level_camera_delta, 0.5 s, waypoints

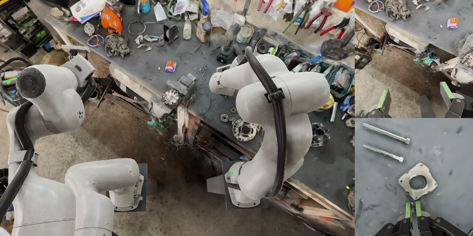R 285 1073 517, 0 100 -1, 92 1 40, 10. L -333 688 389, -1 87 50, 100 0 1, 87. Camera 1088, -1 94 33, 100 1 0

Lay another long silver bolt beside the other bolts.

R487472517500505499499
